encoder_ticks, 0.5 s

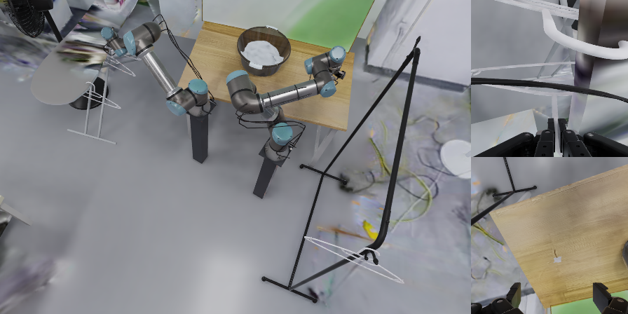R joints 44 -126 112 -95 -71 -42, 372 -355 403, 46 1 -89, 0 100 1, 87. L joints 167 -35 78 -167 -114 -304, 170 1125 -13, 51 40 -76, -31 91 27, 8. Camera -1050 -474 1805, 43 18 -89, 52 -85 8
2551,616,3317,969,1246,1571,87,3943,1655,2939,143,751,-1412,8

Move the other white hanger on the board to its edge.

2551,616,3317,969,1246,1571,87,3943,1663,2940,135,753,-1411,0
